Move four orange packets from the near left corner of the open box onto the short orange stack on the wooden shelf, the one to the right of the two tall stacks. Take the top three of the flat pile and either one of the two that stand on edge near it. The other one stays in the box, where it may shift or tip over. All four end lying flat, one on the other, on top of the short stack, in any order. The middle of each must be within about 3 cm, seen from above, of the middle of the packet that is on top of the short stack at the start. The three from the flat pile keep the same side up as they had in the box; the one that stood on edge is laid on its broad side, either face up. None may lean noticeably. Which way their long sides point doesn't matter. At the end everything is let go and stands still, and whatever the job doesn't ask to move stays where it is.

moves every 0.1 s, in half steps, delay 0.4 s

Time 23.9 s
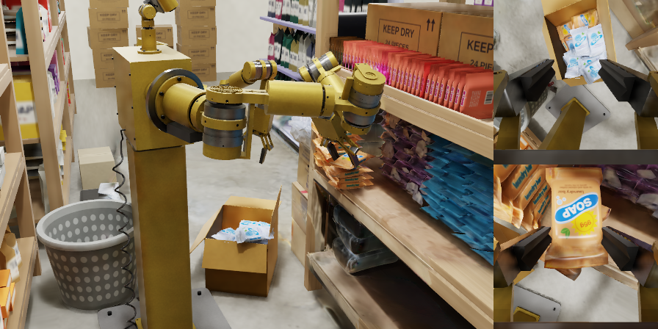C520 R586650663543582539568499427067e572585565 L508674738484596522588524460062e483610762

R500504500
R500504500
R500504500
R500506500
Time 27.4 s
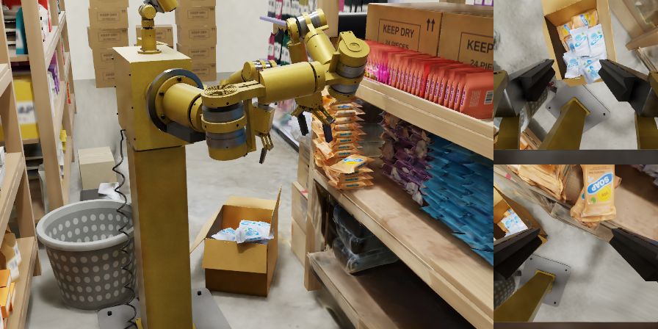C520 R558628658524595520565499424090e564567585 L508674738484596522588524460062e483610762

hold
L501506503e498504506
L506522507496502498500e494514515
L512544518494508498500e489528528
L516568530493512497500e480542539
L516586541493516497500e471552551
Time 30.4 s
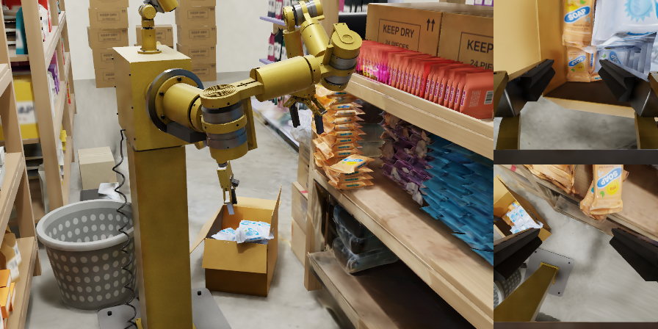C520 R553624660521596518565500424090e561563590 L488751790517597518484521403062e422640815

L501578498e511522472
L498592499499498502500e513526464
L497598501e514530460
L497598503e514530456
L497590507e512528455
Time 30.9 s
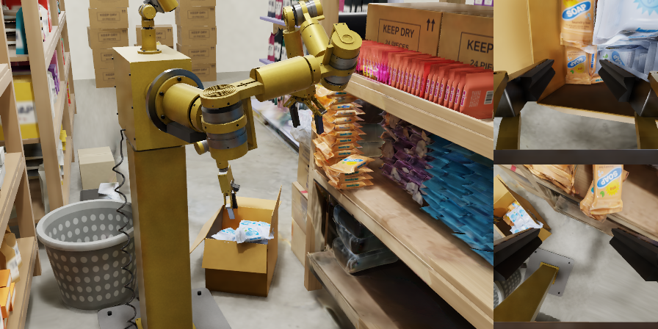C520 R553624660521596518565500424090e561563590 L488759790517597518485521403062e423642813

L498578510e511526457
L499564508501502498500e509522463
L500546506e508516471
L498526506e506510481
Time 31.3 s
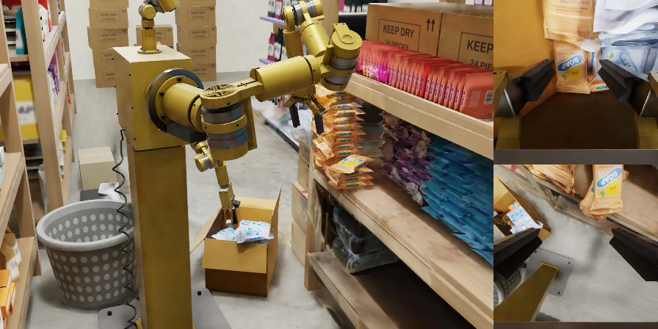C520 R553624660521596518565500424090e561563590 L488779791516597518485520403062e426647805

L501510503e504504491
hold
hold
hold
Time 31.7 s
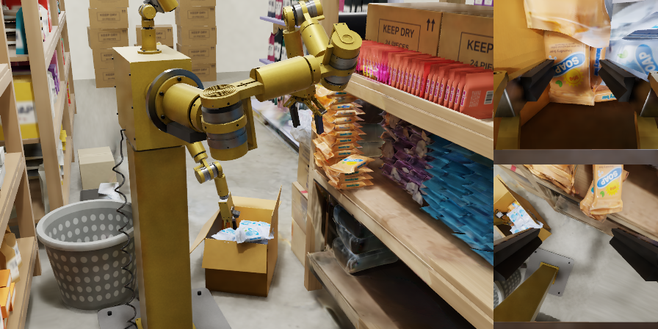C520 R553624660521596518565500424090e561563590 L488791793518597518485521403062e427651799

hold
L500502500
L500504500
L500504500
L500506500
L500506500502502501500
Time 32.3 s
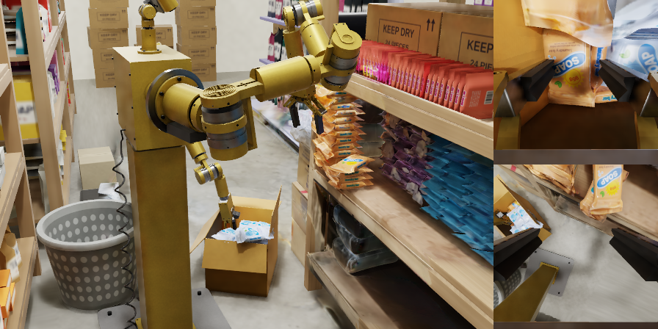C520 R553624660521596518565500424090e561563590 L488791794517597518485521403062e427652798

L500504500
L501504498
L500506500
L500506500
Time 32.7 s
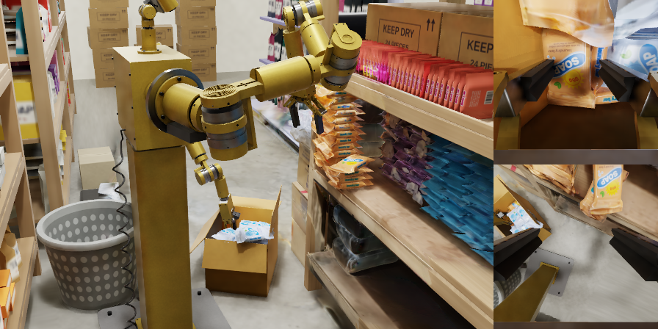C520 R553624660521596518565500424090e561563590 L488792794517597518485521403062e428652797

L500500500
L500500500
hold
hold
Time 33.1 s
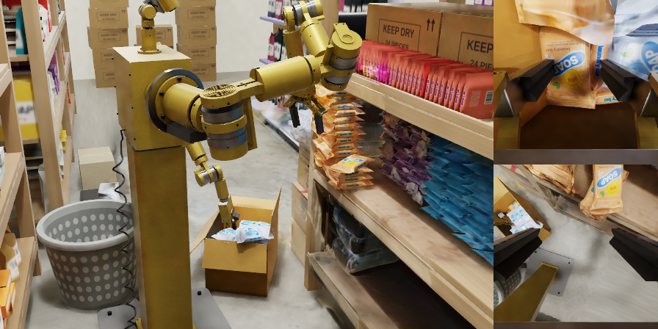C520 R553624660521596518565500424090e561563590 L488793794517597518484521404062e428652796

L498504495
L498508488
L496506479
L493502469
L491502468
L492502466
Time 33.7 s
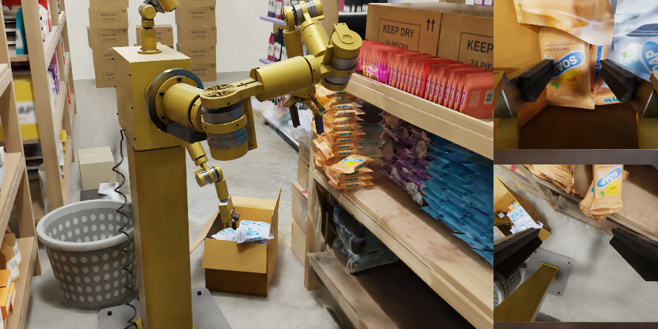C520 R553624660521596518565500424090e561563590 L488794793517597519484522404064e428653796

L492502473
L494494482
L497486492
L504480512500500500513
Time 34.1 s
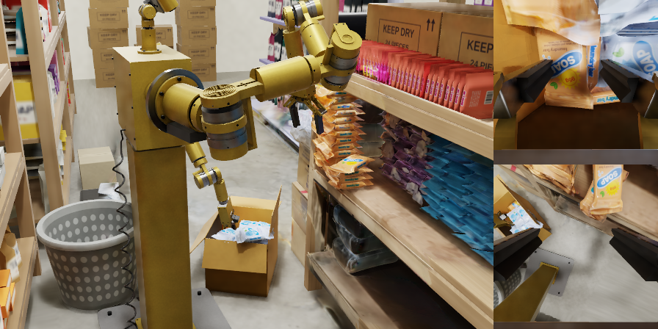C520 R553624660521596518565500424090e561563590 L487794790517596520483523404065e428654794

L509478530500500500514
L510476539500500500518
L512476539500498500510
L507486525500498500506
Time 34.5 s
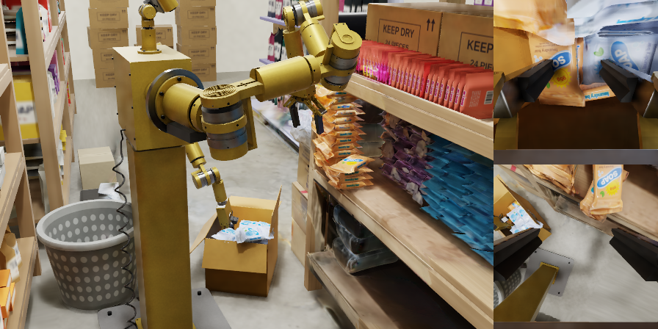C520 R553624660521596518565500424090e561563590 L486793785517597518483521404066e427654794

L504494510
hold
hold
hold
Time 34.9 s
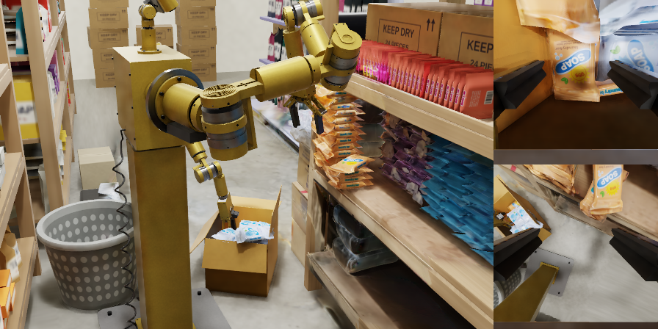C520 R553624660521596518565500424090e561563590 L487789791516597518483521404083e427651799

hold
L503516499e503506486
L509544499e515516463
L510546496e518518457
L508522497e510508476
L503504497
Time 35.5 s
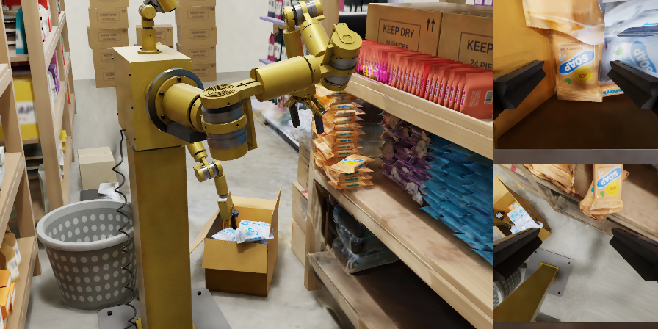C520 R553624660521596518565500424090e561563590 L487789792516597518484521404084e427651799

hold
hold
hold
L500510500499500497500
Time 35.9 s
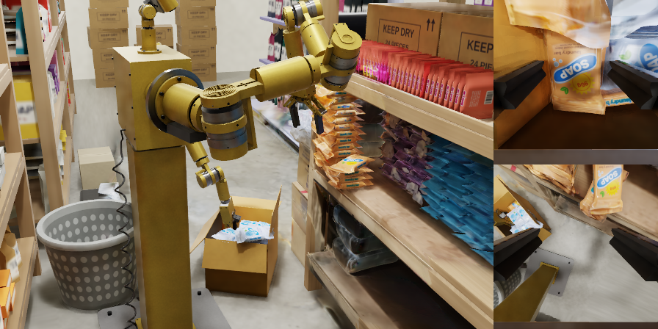C520 R553624660521596518565500424090e561563590 L489795792516597518484521404084e430653794

L500520500
L496516500
L497506501
L498502499500498500460
L498502499500498500460
L498500499500500500460
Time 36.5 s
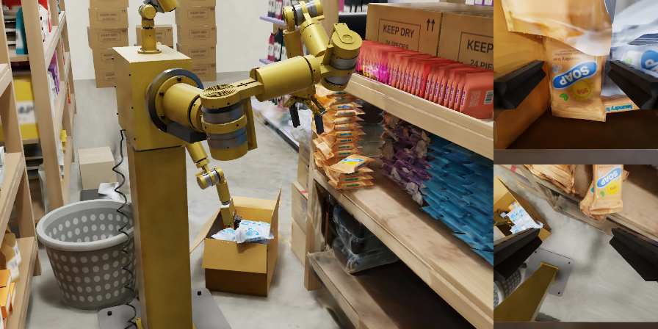C520 R553624660521596518565500424090e561563590 L491797792518597517484520403084e430654792

L498500499500500500460
L499502502500500500460
L501500498500500500460
L502454501
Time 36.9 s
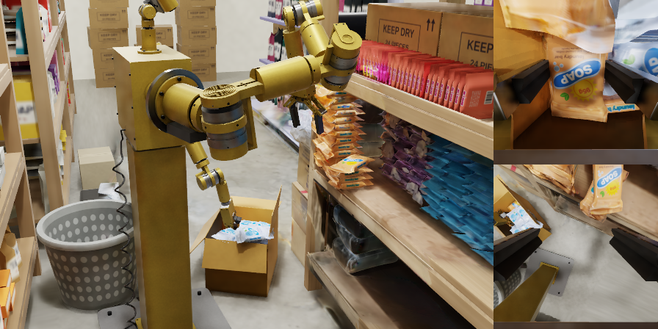C520 R553624660521596518565500424090e561563590 L490797793518597518484521403070e430654792

L504408502
L510390506
L512390507
L520390504
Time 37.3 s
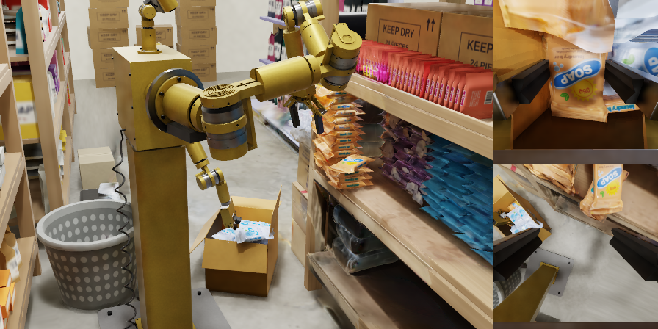C520 R553624660521596518565500424090e561563590 L489796792518597518484521403070e429653793

L523390501
L520388499
L513388501
L511408489501484498490
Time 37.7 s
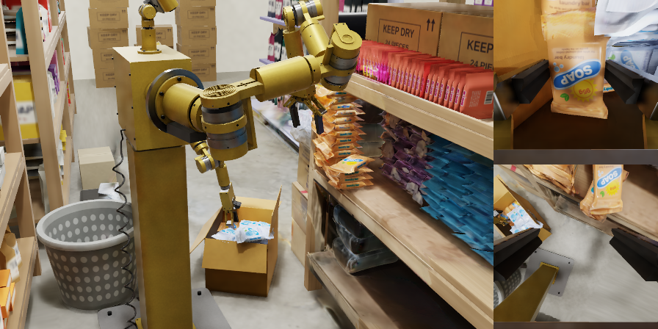C520 R553624660521596518565500424090e561563590 L490775791517597518484520403070e426646807

L513426479501470498490
L519440458498466499490
L522446451499466497490
L525452443499466497490
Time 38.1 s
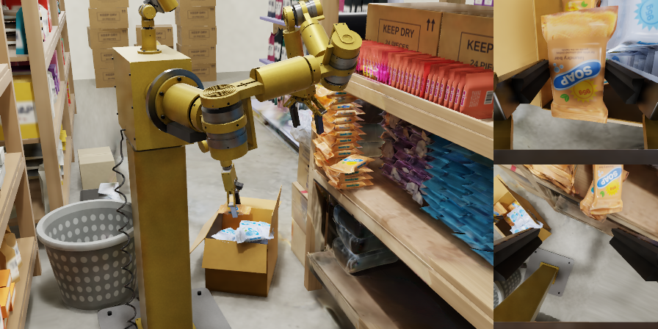C520 R553624660521596518565500424090e561563590 L492753792516597519487521403070e427640814

L523454440498466499490
L525454439498464499490
L525456439499464497490
L526456437499466497490
